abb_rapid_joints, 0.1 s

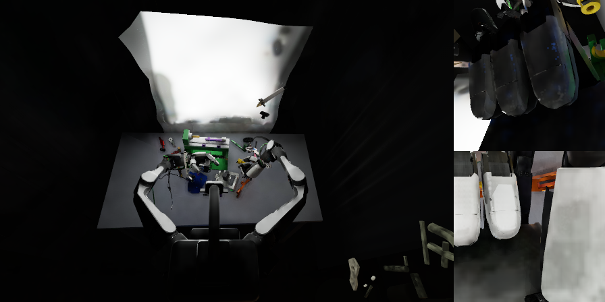R joints -31 -75 107 -127 89 -88, 465 -155 71, 54 20 -82, 80 -45 41, 21, tips 40 97 68, 43 50 73, 26 76 4, 40 74 -8, 53 73 -26. L joints 42 -92 116 -124 74 88, 377 43 193, -39 -48 78, 48 -83 -28, 89, tips 30 -133 73, 31 -17 78, 20 -73 12, 33 -72 -2, 47 -71 -16. Camera -172 -18 1301, 51 -3 -86, -1 -100 2
T_ROB_R: MoveAbsJ [-30.6,-74.5,106.7,-127.4,89.2,-88.5], vmax, fine, tool0;
T_ROB_R: g_MoveTo 20.6;
T_ROB_R: Set_thumb [39.7,97.2,67.7];
T_ROB_R: Set_index [42.7,50.4,72.9];
T_ROB_R: Set_middle [26.0,75.7,4.2];
T_ROB_R: Set_ring [39.7,73.7,-8.3];
T_ROB_R: Set_little [53.0,73.1,-26.0];
T_ROB_L: MoveAbsJ [42.3,-91.7,115.8,-124.0,74.4,87.9], vmax, fine, tool0;
T_ROB_L: g_MoveTo 89.5;
T_ROB_L: Set_thumb [30.4,-132.8,73.0];
T_ROB_L: Set_index [31.5,-17.4,77.8];
T_ROB_L: Set_middle [19.9,-72.7,11.9];
T_ROB_L: Set_ring [33.3,-71.8,-2.0];
T_ROB_L: Set_little [47.3,-71.2,-15.5];

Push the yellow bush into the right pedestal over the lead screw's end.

T_ROB_R: MoveAbsJ [-27.1,-77.6,109.1,-136.3,88.2,-91.6], vmax, fine, tool0;
T_ROB_R: g_MoveTo 0.0;
T_ROB_R: Set_thumb [39.8,97.3,67.7];
T_ROB_L: g_MoveTo 93.8;
T_ROB_L: Set_thumb [30.4,-132.7,73.0];
T_ROB_L: Set_index [31.7,-18.3,77.7];
